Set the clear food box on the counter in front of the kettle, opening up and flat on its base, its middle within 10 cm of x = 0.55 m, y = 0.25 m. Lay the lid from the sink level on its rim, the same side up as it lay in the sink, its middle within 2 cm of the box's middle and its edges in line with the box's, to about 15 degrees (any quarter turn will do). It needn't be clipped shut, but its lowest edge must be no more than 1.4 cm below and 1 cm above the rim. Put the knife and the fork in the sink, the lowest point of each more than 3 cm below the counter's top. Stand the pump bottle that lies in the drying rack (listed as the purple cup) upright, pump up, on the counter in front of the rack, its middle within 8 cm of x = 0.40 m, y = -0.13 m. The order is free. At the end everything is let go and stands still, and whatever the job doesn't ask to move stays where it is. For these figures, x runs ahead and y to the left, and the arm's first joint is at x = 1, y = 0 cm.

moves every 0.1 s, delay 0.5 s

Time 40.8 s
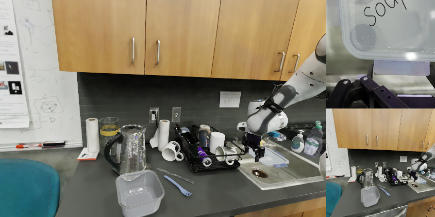C515 R633620452514599508521505402077e633481358

R440445475504500499490
R439447475503500499490
R443454477
R447461480503500501490
R452467483503500502490
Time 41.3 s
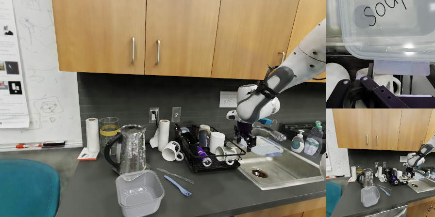C515 R613600443518598511522507403077e619470341

R464476489502500502490
R463479490501500503490
R459481489501500503490
R452480487501500504490
R457482490501500503490
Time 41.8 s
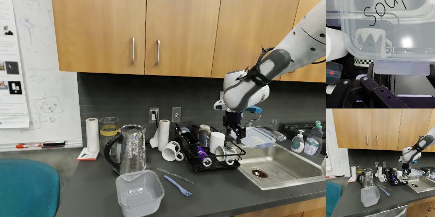C515 R594585434521597514524509403077e609465325

R455482489501499503490
R453483488501499504490
R447484486501499504490
R455485489501499504490
R452486489500499504490
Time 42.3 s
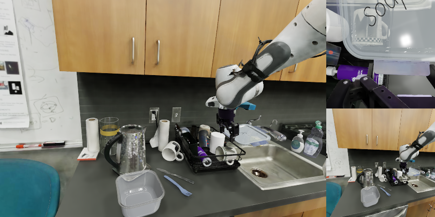C515 R582580427522596515525509404077e606465318

R450487488500499505490
R445488486500499505490
R452489490500500505490
R450490489499499505490
R448492488499499505490
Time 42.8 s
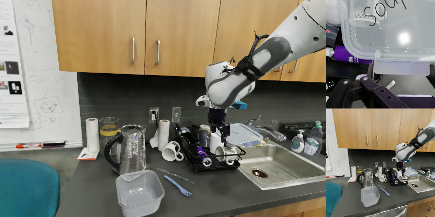C515 R570578421522596516526510404077e604465314

R442493486498499505490
R449494489498499505490
R447496489497499506490
R446498490497499506490
R441500488497499506490
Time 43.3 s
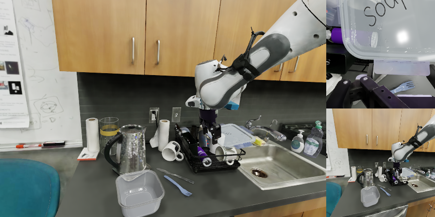C515 R558578415522596518527512405077e603465312

R448499491497499505490
R447499491498498504490
R445500491498498504490
R440501488497498505490
R448500491497498505490
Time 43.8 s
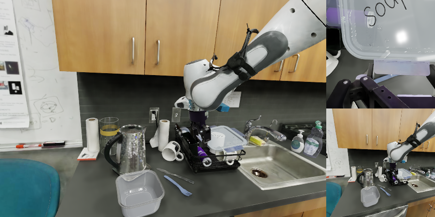C515 R545579408520596518528512405077e602465313

R447501490496498505490
R446501490496498505490
R441503488496498505490
R448502490496499504490
R446503489496499504490
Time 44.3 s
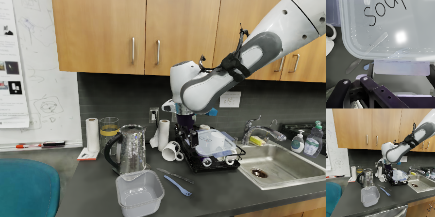C515 R531581401519597518530512405077e601466319

R445504489496499505490
R440505487496499505490
R449504490496499504490
R448505489496499504490
R446506489495499504490
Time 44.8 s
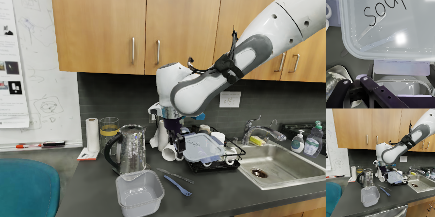C515 R518584395517597517532511406077e599467328

R442508487495499504490
R450507490496500504490
R450509491496500504490
R449511491496500503490
R445512489496499503490
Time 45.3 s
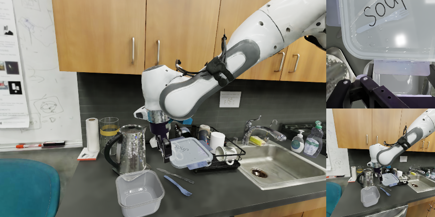C515 R505587389514598516534511406077e596471337

R452510492496500503490
R451513491495500503490
R450514491496500503490
R446516490496499502490
R454514492496500502490
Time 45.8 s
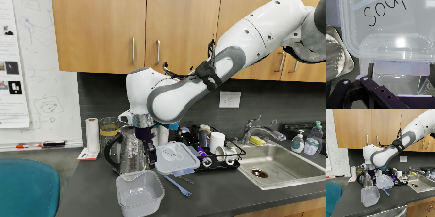C515 R492590383511598515535510407077e590476344

R453518491496500502490
R453522492496500502490
R452525492497500502490
R459522494497500501490
R467525497
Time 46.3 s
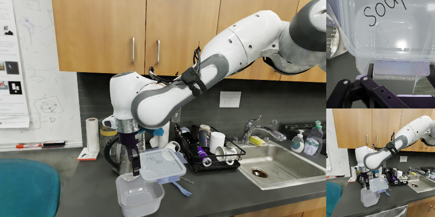C515 R478594377508599512537508407077e582483350

R475526502
R480527505498501501490
R483523505
R484521505
R484518505
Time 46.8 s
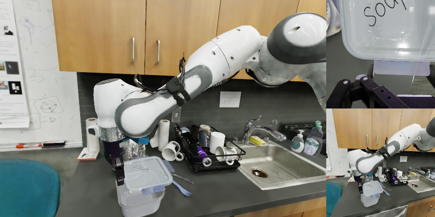C515 R466600371506599509538506408077e574491353

R485517504
R485516504
R485516504
R486516504
R486516504
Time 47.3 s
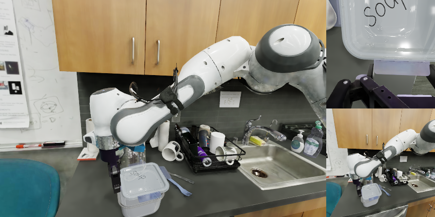C515 R464607371507599508538505408077e571496355

R486513504
R486510504
R486508505
R486506505
R488506504
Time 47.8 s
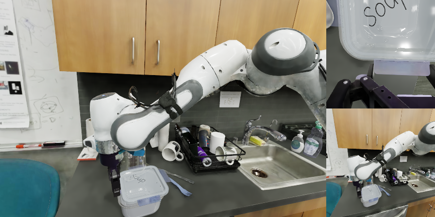C515 R464611371507600507538504408077e570497356

R490505503
R491505502
R491505502
R492504502
R494504501
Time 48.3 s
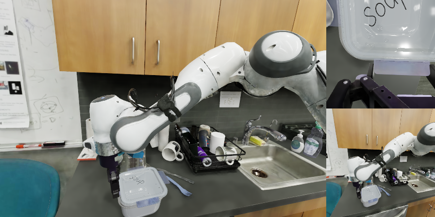C515 R463612371506600508538505408077e569498356

R495503502
R495503502
R495503501
R495503501
R495503501
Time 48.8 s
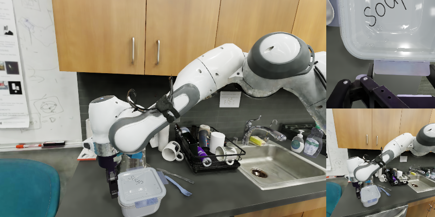C515 R462613371505600508538505408077e568499356

R495503501
R495503501
R496503501
R497502500
R498501500
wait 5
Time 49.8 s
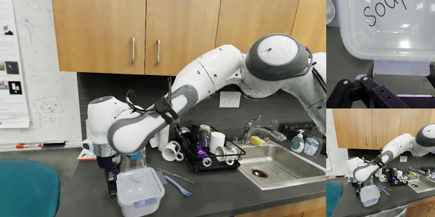C515 R461613372505600508538505407077e567500356

R501500499500500500514
R501500499500500500511
R501500499500500500511
R501500499500500500505
hold
R502500499
R502500499
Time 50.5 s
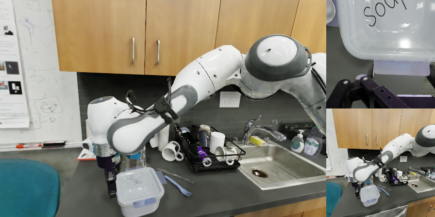C515 R460613372505600508537505407079e567500356

R502500499
R502500499
R502500499
R502500499
R503483500
R503466500
R518454508499506500500
R534447516498512500500
R548453521497515499500
R557463523498516499500
R559473521498515499500
R548482511499512499500
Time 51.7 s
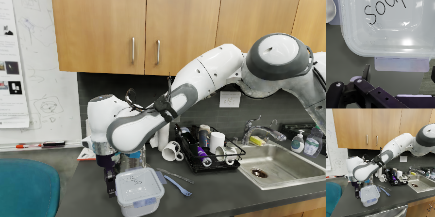C515 R460611372504600507536505407087e568499355

R545487509499512500500
R544489509499513500500
R547489512499515501500
R540490510500512501500
R542491512500514501500
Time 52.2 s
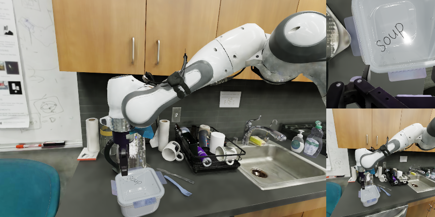C515 R472597382504600503520503402087e579488353

R544494511500515500500
R547495513500517501500
R538496509500513500500
R539499511501514500500
R540501512501516500500
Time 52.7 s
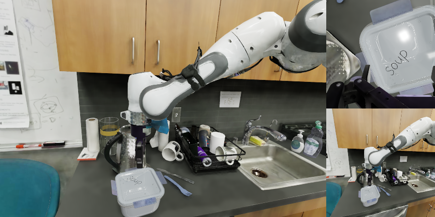C515 R486594388503600501503501400087e587481350

R541503513501517500500
R545507517501519500500
R545510519501520500500
R540510515501518500500
R537515514501520500500
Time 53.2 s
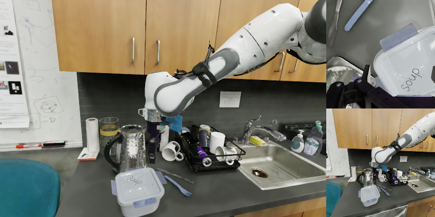C515 R499593395502600499485499401087e594476347

R535520514501521500500
R528518510501518500500
R523525508501520500500
R518531507501521500500
R511528503501517499500
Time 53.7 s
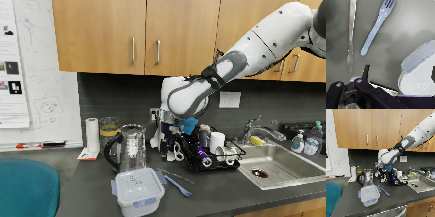C515 R513597403500600499462499407087e598474345

R506531501500515499500
R501531499500514499500
R498530498500514499500
R498526498500511499500
R498523497500507499500
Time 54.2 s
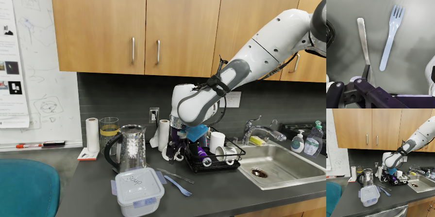C515 R523605409499600500439499421087e599474346

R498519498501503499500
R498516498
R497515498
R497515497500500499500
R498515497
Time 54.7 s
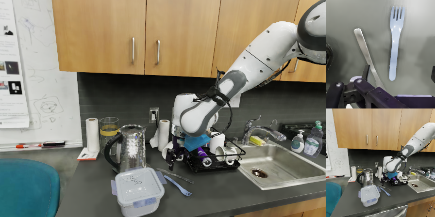C515 R524614409499600500425499434087e598477351

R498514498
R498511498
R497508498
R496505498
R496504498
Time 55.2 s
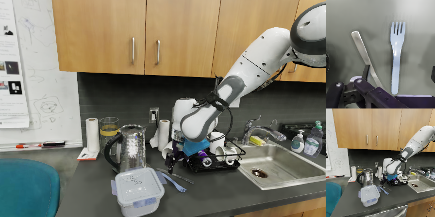C515 R524619409499600500423499436087e597479354

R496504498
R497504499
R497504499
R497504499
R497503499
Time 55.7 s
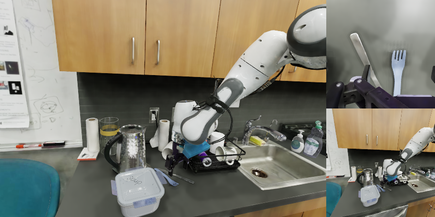C515 R525621409499600499423499437087e597480355

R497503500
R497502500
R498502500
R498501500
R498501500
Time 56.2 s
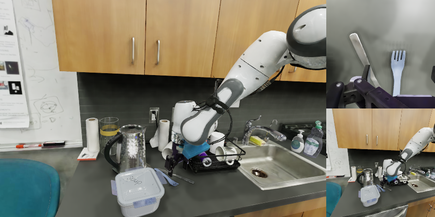C515 R524621409499600500423499436087e596480355

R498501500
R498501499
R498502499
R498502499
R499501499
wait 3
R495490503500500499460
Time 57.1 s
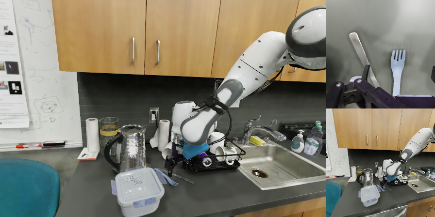C515 R524622409499600500423500436087e596481355

R492479507500500499460
R483478515500500499460
R477480520499499499460
R482487514498499499464
R482501512498499499473
R484512510497499499483
R485518510497499499493
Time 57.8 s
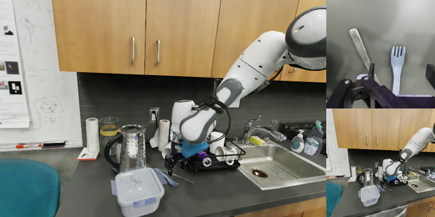C515 R522620411499600501423500436070e596481356

R487519511
R491518510
R495515507
R498513505
R499511503
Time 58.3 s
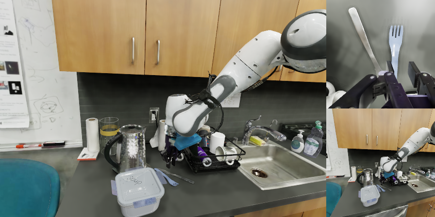C515 R516616417499600502424501435028e594483358

R499510503
R499509502
R499508502
R499506502
R499503502
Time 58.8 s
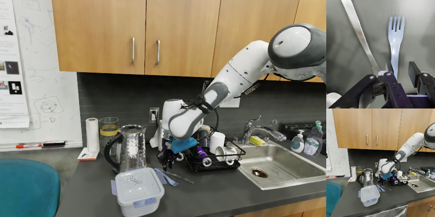C515 R513622419499600500424500435028e591489363

R499501502
hold
hold
hold
hold
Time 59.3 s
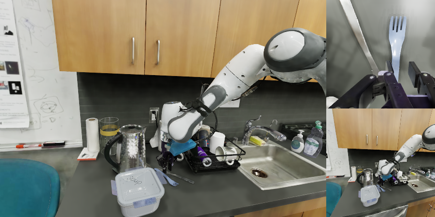C515 R513625420500600500424500435028e590491364

hold
hold
hold
R501506500
R501512500
R501516500
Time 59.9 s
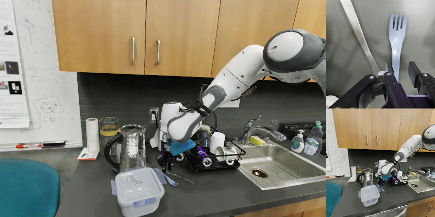C515 R512626420500600500424500435028e590491364

R499519500
R497518501
R496516502
R496512502
R496509502
R497508502
R497507501
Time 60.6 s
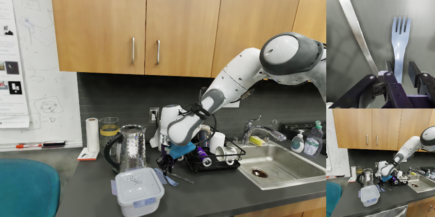C515 R513630420502600499424501435028e589493366

R497507501
R497507501
R497506501
R497504501
R497503501
